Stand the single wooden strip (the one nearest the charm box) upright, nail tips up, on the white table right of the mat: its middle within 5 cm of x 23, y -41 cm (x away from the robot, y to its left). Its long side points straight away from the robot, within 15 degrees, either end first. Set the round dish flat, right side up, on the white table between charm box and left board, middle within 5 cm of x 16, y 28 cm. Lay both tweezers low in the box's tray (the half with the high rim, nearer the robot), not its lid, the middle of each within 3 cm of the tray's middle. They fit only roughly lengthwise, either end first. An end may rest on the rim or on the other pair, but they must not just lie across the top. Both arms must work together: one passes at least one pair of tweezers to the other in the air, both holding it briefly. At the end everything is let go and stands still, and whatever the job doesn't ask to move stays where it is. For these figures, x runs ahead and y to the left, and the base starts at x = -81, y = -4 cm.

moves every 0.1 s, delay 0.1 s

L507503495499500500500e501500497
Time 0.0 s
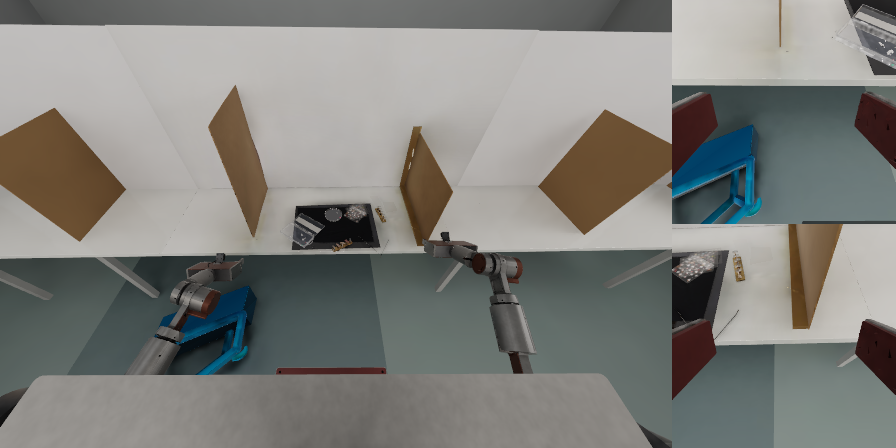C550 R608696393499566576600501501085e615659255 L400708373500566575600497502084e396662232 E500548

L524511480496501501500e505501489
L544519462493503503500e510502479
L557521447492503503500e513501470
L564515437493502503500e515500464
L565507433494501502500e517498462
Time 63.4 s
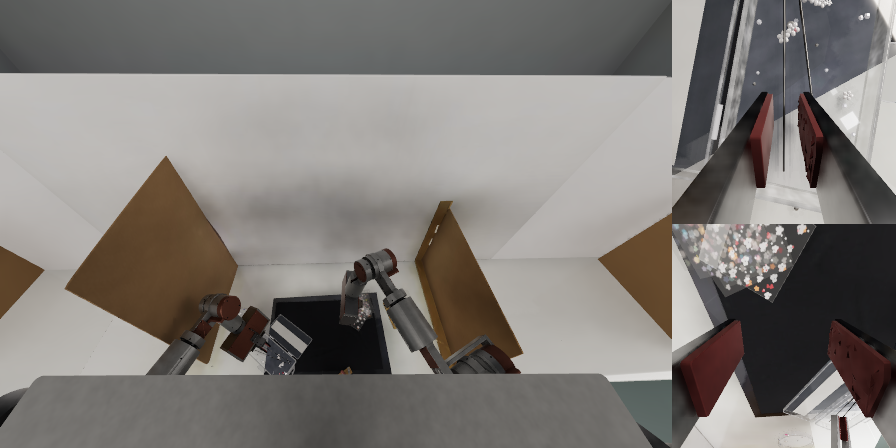C549 R510712329486599501492500400050e570648263 L440739303539590483457501410013e396656237 E500548

hold
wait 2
L500491500
L500482500
L502473501500500500538
L505465501500500500538
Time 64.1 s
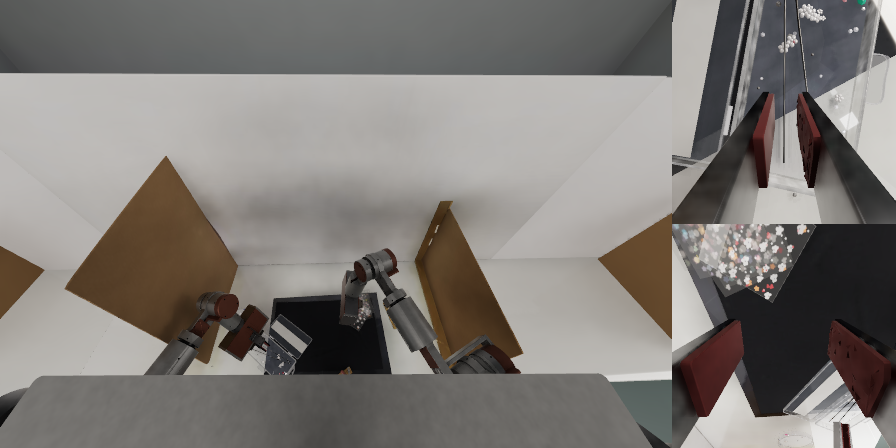C549 R510712329486599501492500400050e570648263 L440732303539590482458501409032e396656237 E500548

L510462503500501500519
L515462505
L510479504
L502496501
hold
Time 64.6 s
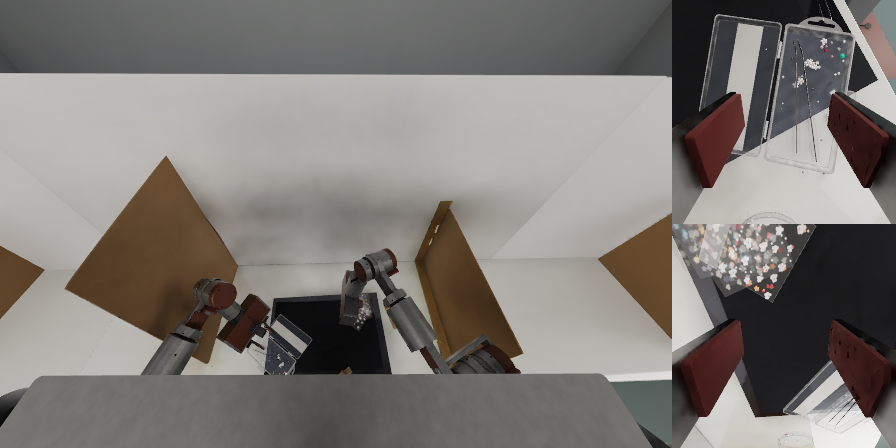C549 R510712329486599501492500400050e570648261 L444718304539590483457501410050e399656239 E500548

hold
R500507486500495498500e500503491
R498524452501483494500e502510470
R496539416502469491500e506515447
R493539395501462491500e507514435
R491529399500465493500e506509439
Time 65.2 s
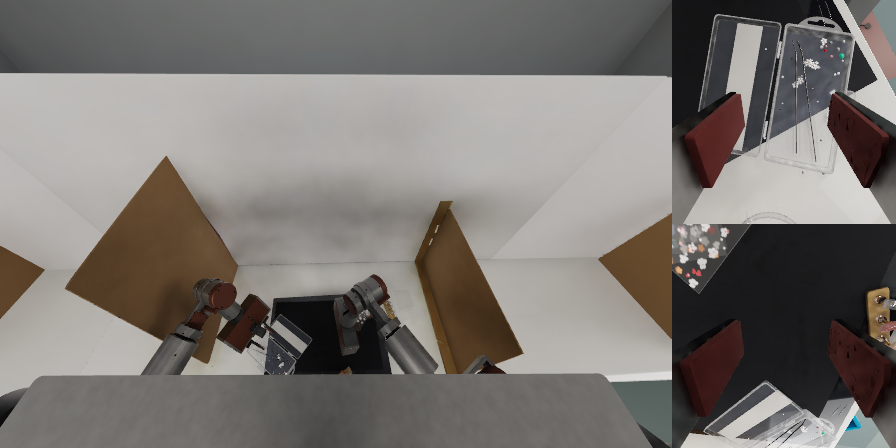C549 R508725297497600500534501406050e571652247 L444718304539590483457501410050e399656239 E500548

R492515431500477497500e505504459
R497505472500492499500e502501483
R500502495
hold
hold
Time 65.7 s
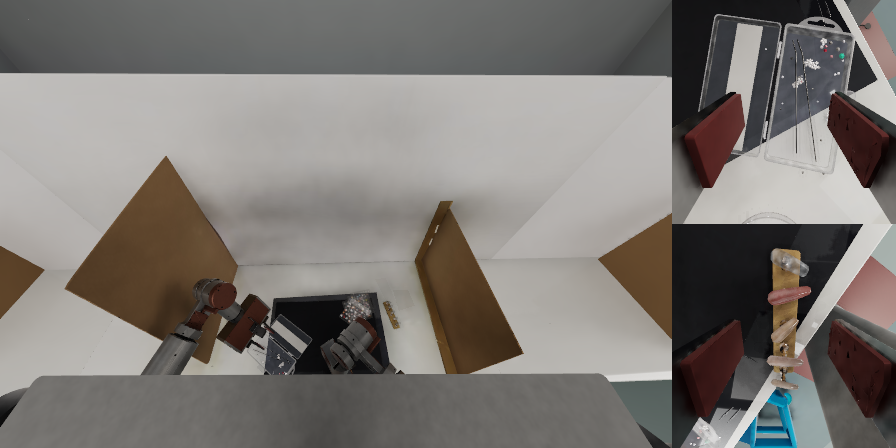C549 R506729280500600500552500415050e573654233 L444718304539590483457501410050e399656239 E500548

hold
R499503500
R499507499
R499508499
R499508500500501500500
R499508500e504501508
R498508499e505501509
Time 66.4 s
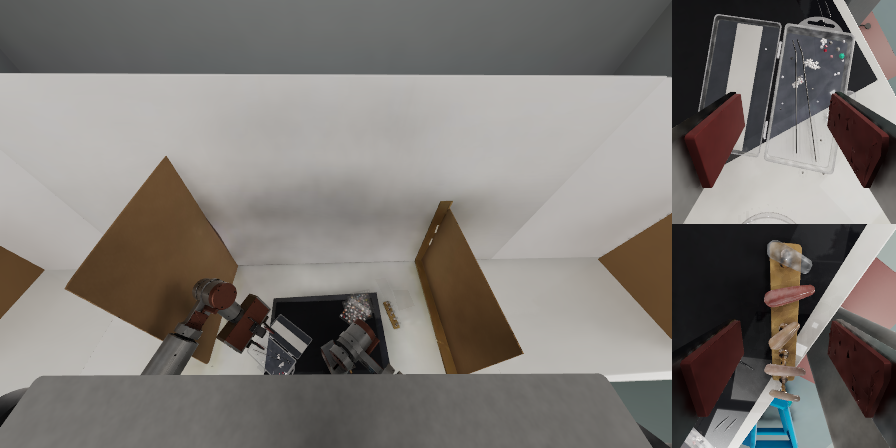C549 R505733280500600500551500414050e573654233 L444718304539590483457501410050e399656239 E500548

R500509500
R500509500
R500508500
R500508500
R500508501
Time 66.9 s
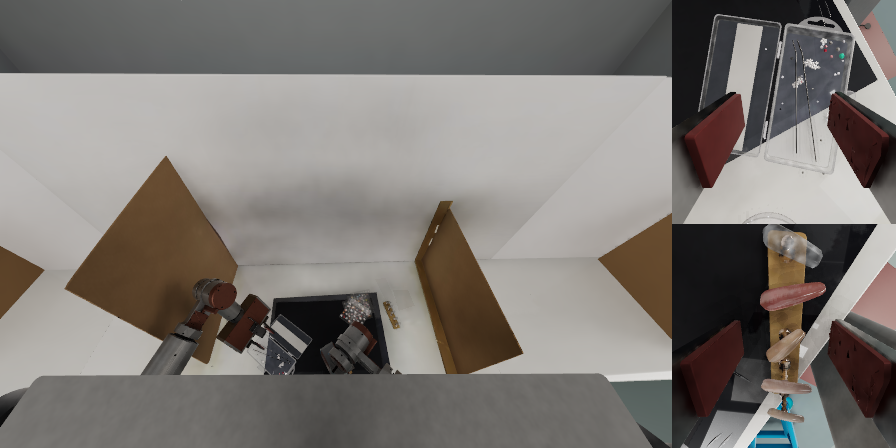C549 R506738280501600501551500414050e574654236 L444718304539590483457501410050e399656239 E500548

R500508500e504501508
R499505500e505501509
R501503501
hold
R500502500
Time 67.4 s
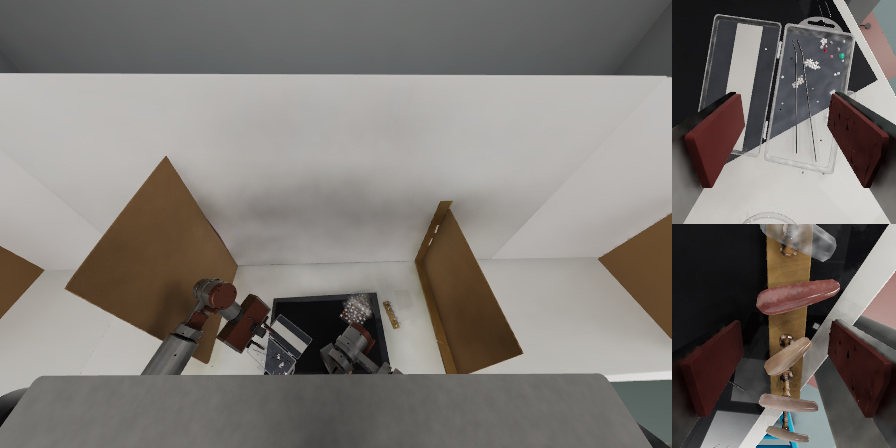C549 R505740280500600501551500414050e575654238 L444718304539590483457501410050e399656239 E500548

R500502500
R500502500
hold
R499502500e504501507
R499502500e504501508
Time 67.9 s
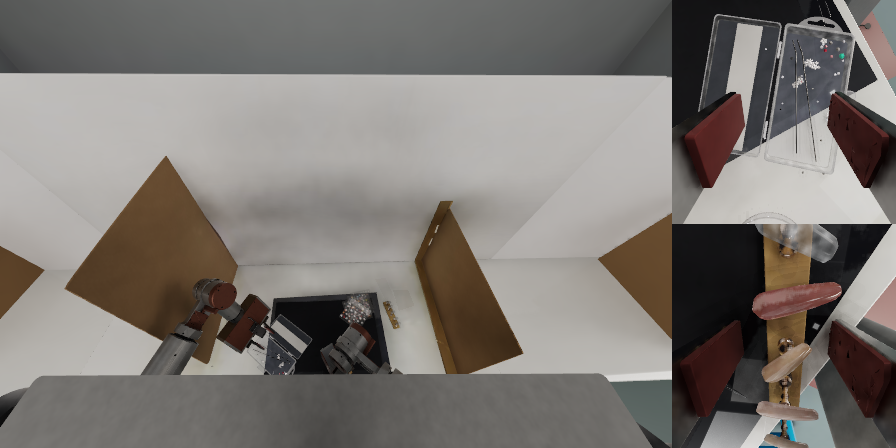C549 R505741279500600500551500414050e575654238 L444718304539590483457501410050e399656239 E500548

R501502501
hold
R500502501
R500502500
R500500500
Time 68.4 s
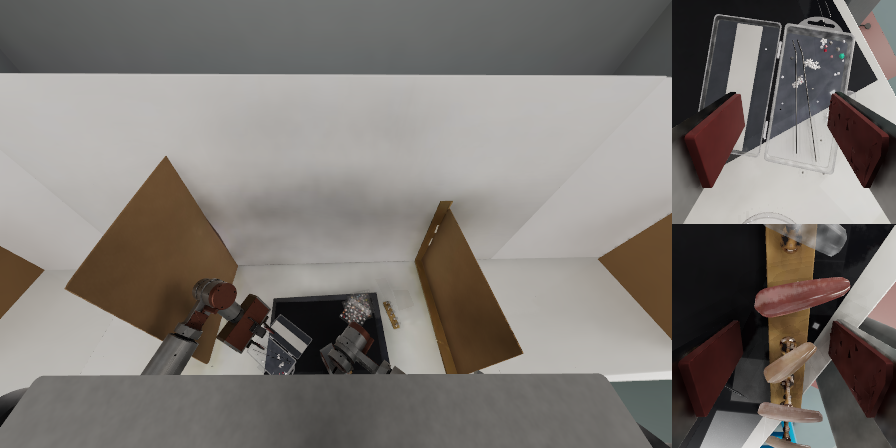C549 R505742280500600500552500414052e576654240 L444718304539590483457501410050e399656239 E500548

hold
R500500500
R501499500
R501498500
hold
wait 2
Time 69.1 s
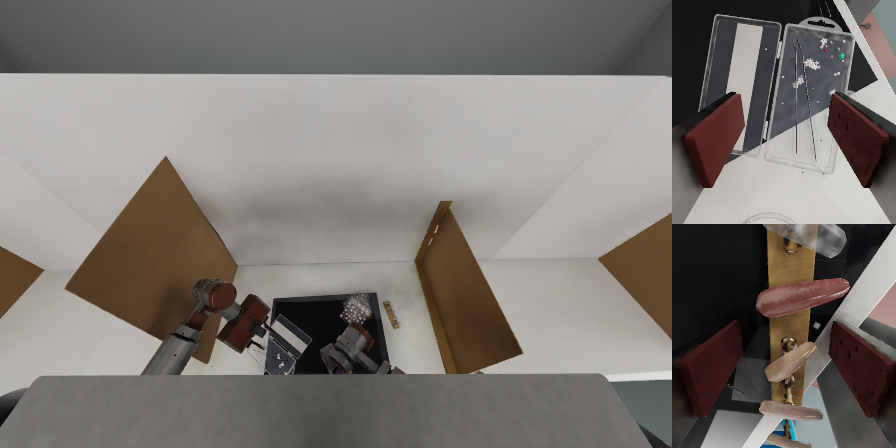C549 R505741280500600501551501414052e576655240 L444718304539590483457501410050e399656239 E500548

R500500500500500500460
R500499500500500500460
R500500500500500500468
R500500499500500500480
R500500500500500500480
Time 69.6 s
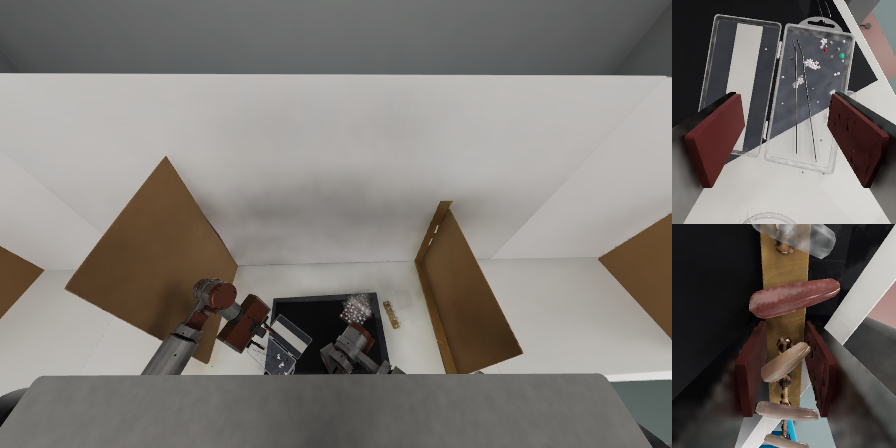C549 R505741280500600501551501414021e576655240 L444718304539590483457501410050e399656239 E500548

R500500500500500500480
R499490500
R500482500
R507468507
R515456514
R510474510e509501512
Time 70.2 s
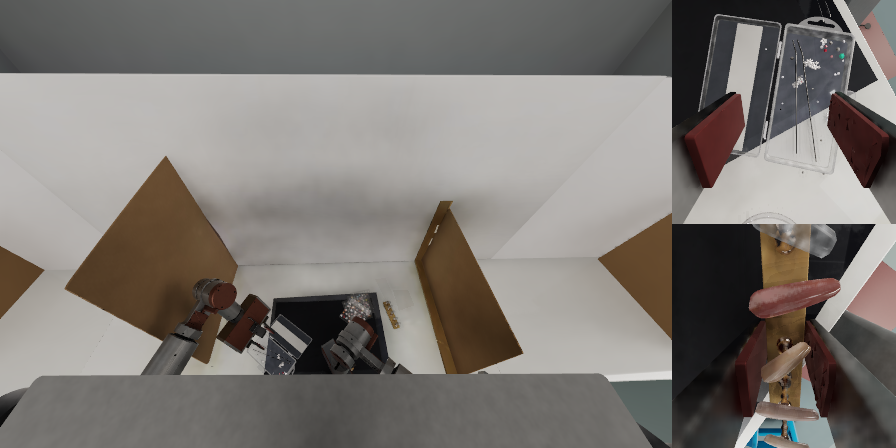C549 R508728283500600501551501414021e578655241 L444718304539590483457501410050e399656239 E500548

R502495503e504500507
hold
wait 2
R501500501e500500500
R500499507501499500490e498500501
R500497515501498500490e497499503
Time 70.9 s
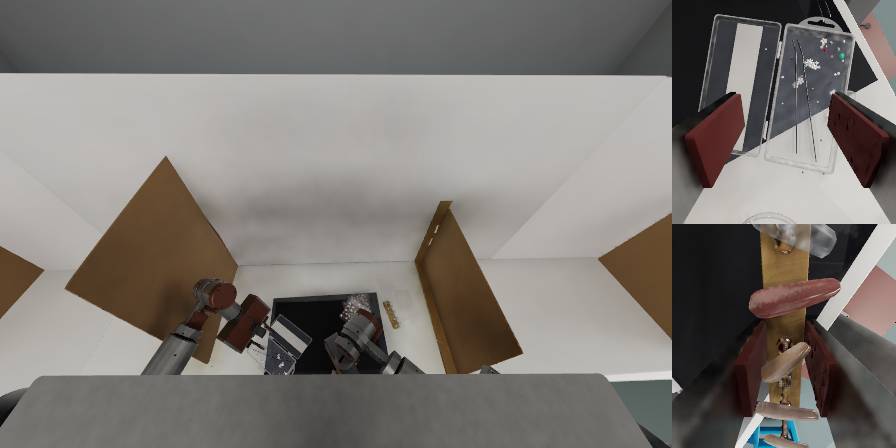C549 R509726284500600501552501414021e579655243 L444718304539590483457501410050e399656239 E500548

R502496522502498501490e496499504
R502494528503497501490e496499504
R504493534504496501490e494498506
R505492539504496501490e493497506
R508492542504496501490e491497507
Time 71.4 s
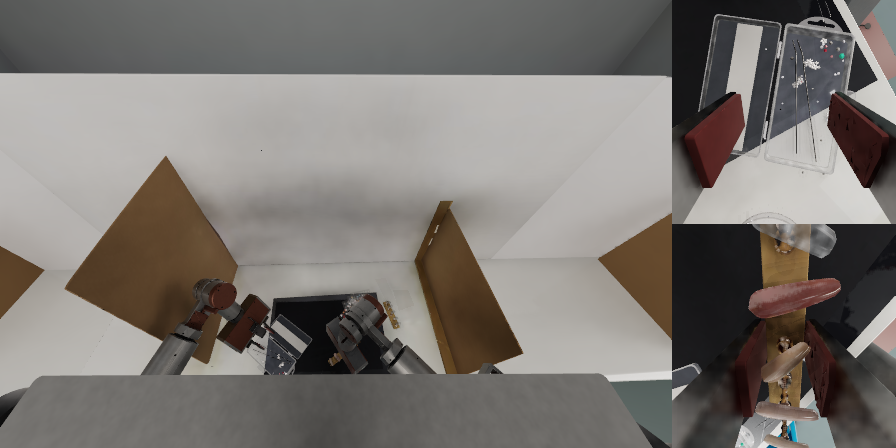C549 R511724298499600506557505418021e577654246 L444718304539590483457501410050e399656239 E500548

R511490546505495500490e491496508
R515490548505495500490e490495510
R517490548504494500490e490495510
R521490548504494498490e489494511
R525490547504494498490e489494512
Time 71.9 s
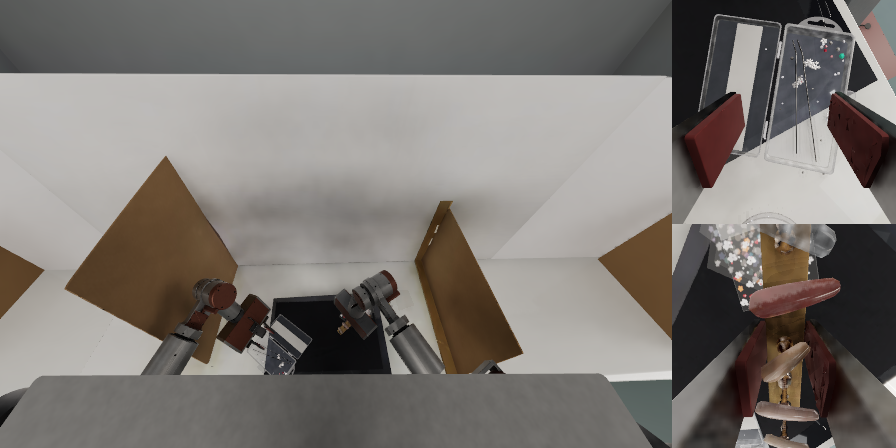C549 R520718326498599515567512427021e571651251 L444718304539590483457501410050e399656238 E500548

R528491545504492498490e490494511
R531493542503492497490e490493512
R534494539502492497490e489492513
R535496535501492497490e489492512
R536499529500492496490e490492513
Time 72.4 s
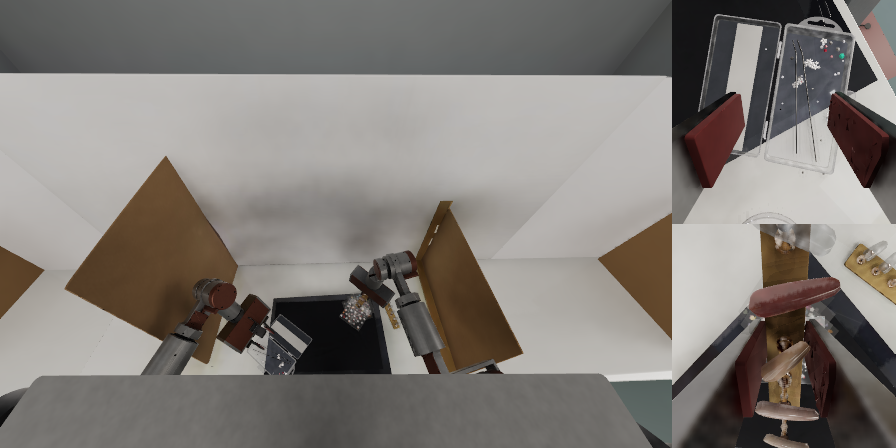C549 R537714349501598519579511440021e566647258 L444718304539590483457501410050e399656238 E500548

R537501525500491496490e491492512
R536503520499490497490e491492512
R534506515498490497490e492491512
R533508511497490497490e492491513
R531509506496489498490e493491512
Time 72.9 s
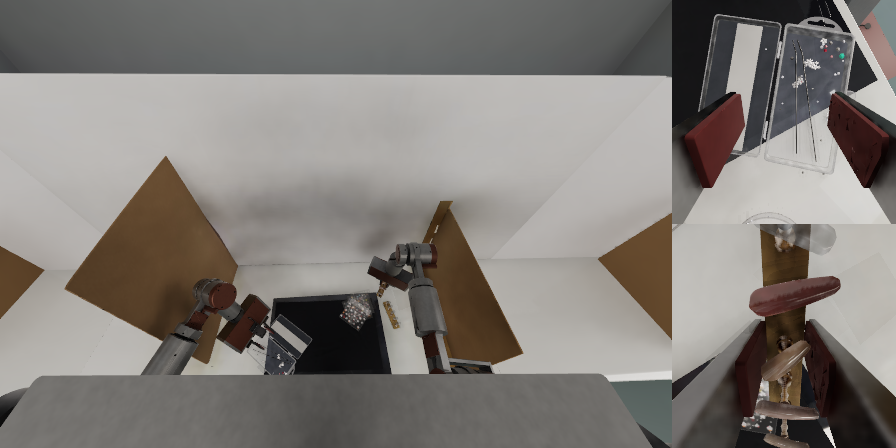C549 R557717359504598517590504457021e561643264 L444718304539590483457501410050e399656238 E500548

R528511502496489498490e494492511
R525513499496489498490e494492510
R522514496495489499490e495492510
R519513494495489500490e496493510
R515513493496489500490e496494508
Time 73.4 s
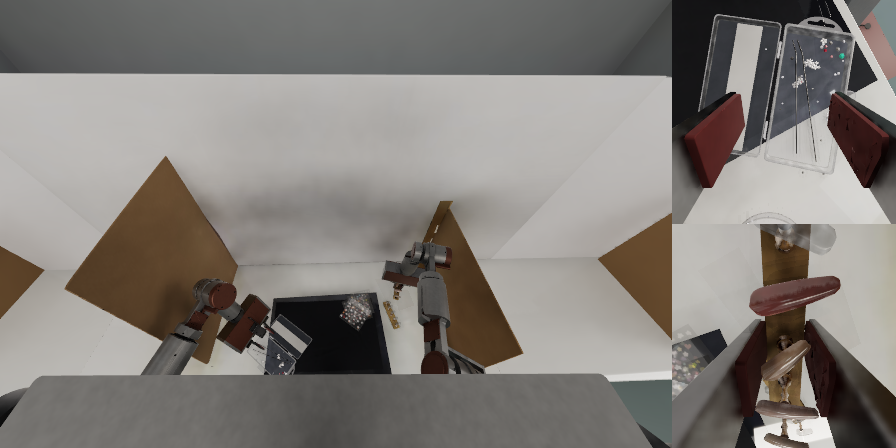C549 R570724358504599509598498479021e558639270 L444718304539590483457501410050e398656238 E500548

R512513492496490501490e496494507
R510513490496491501490e496494507
R508512490496492501490e497495506
R505510491497492501490e498496505
R503508493498494501490e498497504
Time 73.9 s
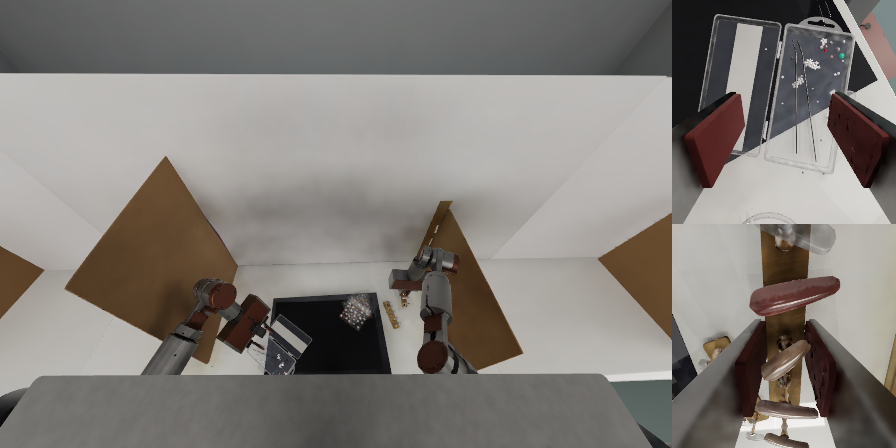C549 R576731353501600503600499497021e556636273 L444718304539590483457501410050e398656238 E500548

R502507494498495501490e499497504
R502505495498496501490e499498503
R500503497e500499502
Re500500500
hold
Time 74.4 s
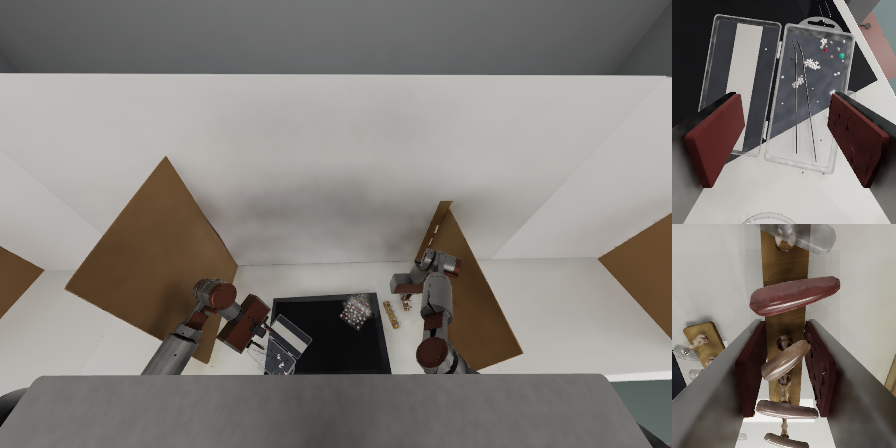C549 R576733351500600500600500502021e556635274 L444718304539590483457501410050e398656238 E500548

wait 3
R501505501
R500510501
R501512500
R501513500e518512496
R501510500e520513495
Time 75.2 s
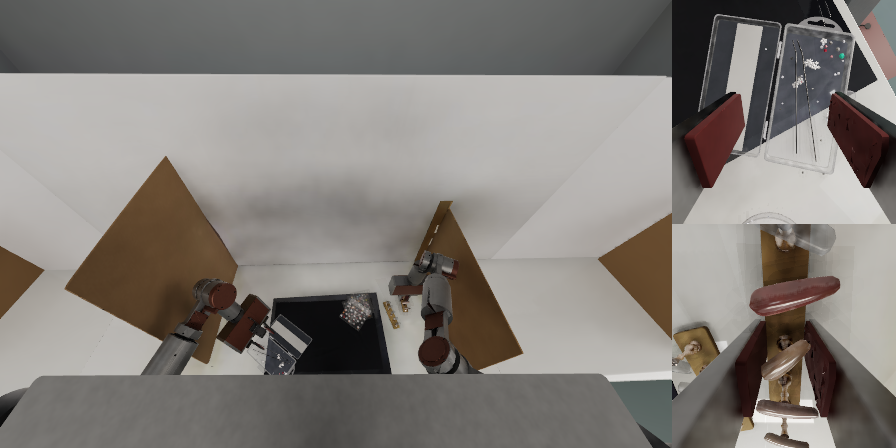C549 R575737352500600501600500503021e558636275 L444718304539590483457501410050e398656238 E500548

R503508499
R501506500
R500504500
R500502500500499500524e508505497
R501500500500499499524e508505497
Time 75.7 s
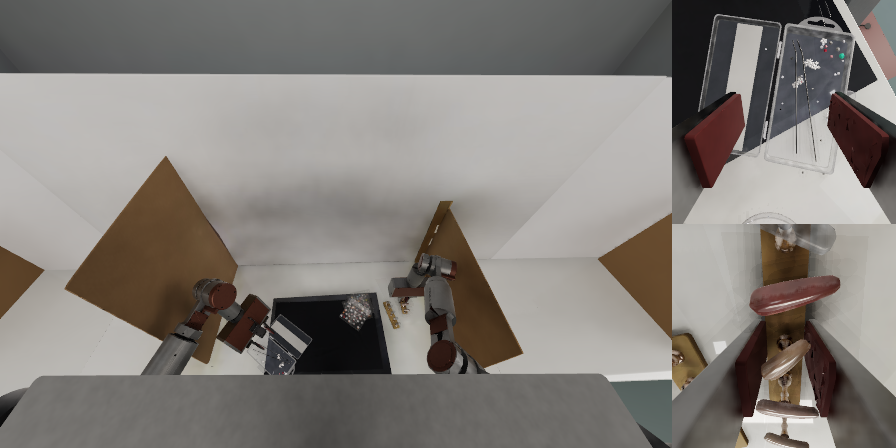C549 R576740352500600501600500504030e563639274 L444718304539590483457501410050e398656238 E500548

R502500500500500499514
hold
hold
hold
R500491500
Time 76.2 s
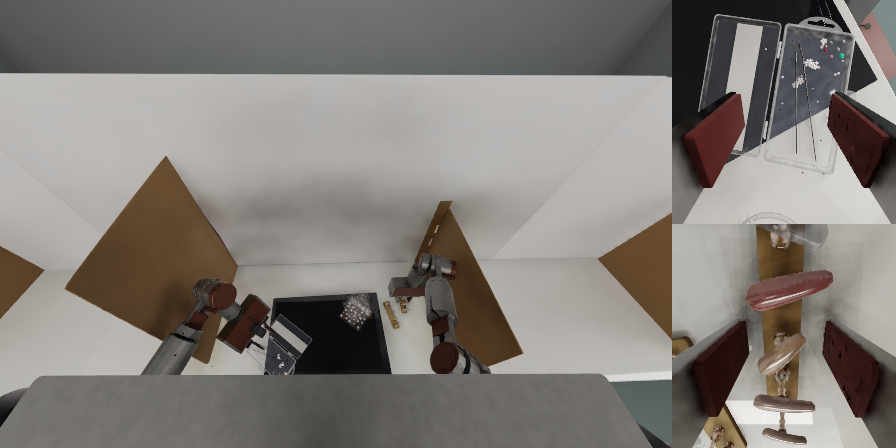C549 R576740351501600501600499504044e564640273 L444718304539590483457501410050e398656238 E500548

R500482500
R499468500500500500515
R499457500500500500515e499504492
R498454500e504505493
R501455500
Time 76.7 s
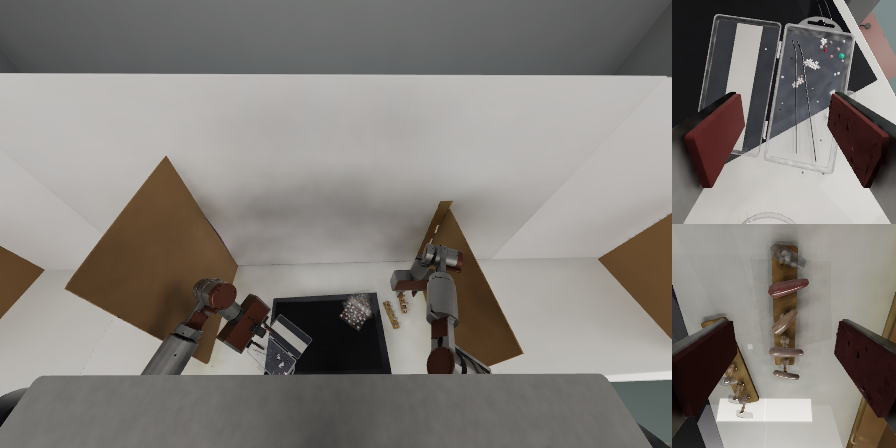C549 R576722351501600501600499504059e562640271 L444718304539590483457501410050e398656238 E500548

R500475500
R499494500
hold
hold
hold
